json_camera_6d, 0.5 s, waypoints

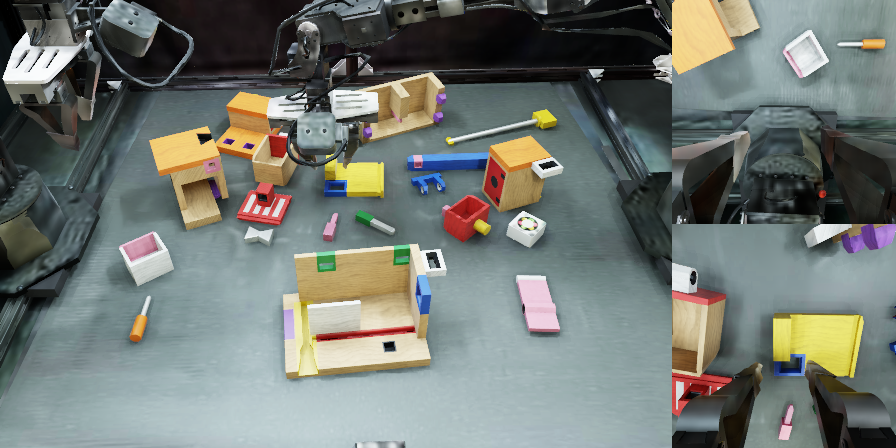R -9 -92 871, 8 72 69, 100 -3 -9, 36. L -296 -112 672, 4 71 70, -1 70 -71, 50. Camera 586, -3 -72 -70
{"right": {"position": [-0.009, -0.092, 0.871], "rotation": [0.041, -0.697, 0.716, 0.996, -0.029, -0.085], "gripper": 0.036}, "left": {"position": [-0.296, -0.112, 0.672], "rotation": [0.999, -0.019, -0.033, -0.010, 0.702, -0.712], "gripper": 0.050}}

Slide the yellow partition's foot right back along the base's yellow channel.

{"right": {"position": [-0.007, -0.099, 0.867], "rotation": [0.048, -0.696, 0.716, 0.997, -0.015, -0.081], "gripper": 0.035}, "left": {"position": [-0.296, -0.112, 0.673], "rotation": [0.999, -0.018, -0.032, -0.010, 0.702, -0.712], "gripper": 0.050}}
